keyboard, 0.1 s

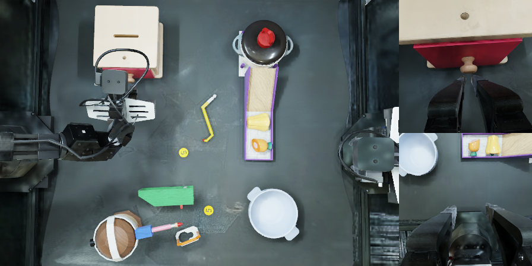R 297 601 -4, -34 94 0, 0 1 100, 36. L -172 796 165, 1 70 71, 100 1 -3, 7. Camera 854, 1 100 6, 100 -1 0

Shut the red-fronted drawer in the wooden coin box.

R> x1 L> w3 x1
